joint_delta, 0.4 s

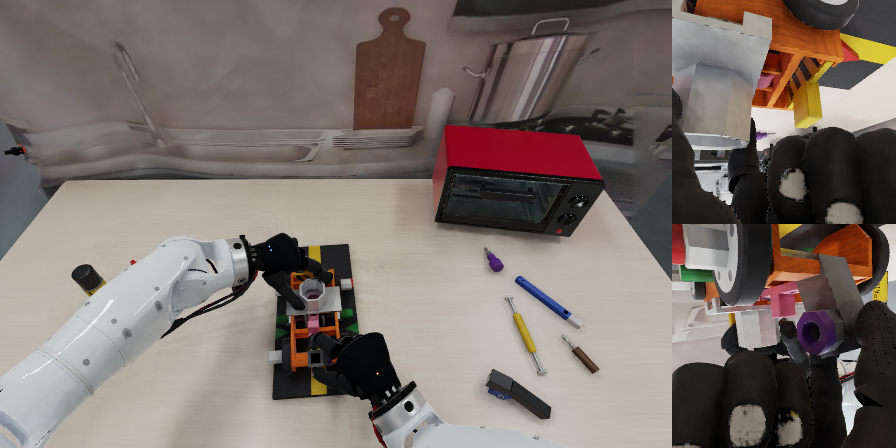R joints -64 -50 -2 -93 -33 27 -55, 344 32 100, 11 88 -46, -92 -8 -38, 22, tips -4 -137 192, 3 -171 187, -4 -127 90, 6 -125 86, 10 -127 69. L joints 57 -60 -45 -71 59 -39 0, 474 48 100, -31 -38 -87, 76 -65 1, 44, tips -35 129 192, -29 182 186, -11 134 94, -1 132 79, 10 126 67. Camera 93 -15 699, 68 1 -73, 0 -100 -2

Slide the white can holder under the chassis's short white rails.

R500500500500500500500478t500500500i500500500m500500500l500500500 L515511497473480510474456t500500500i500500500m500500500
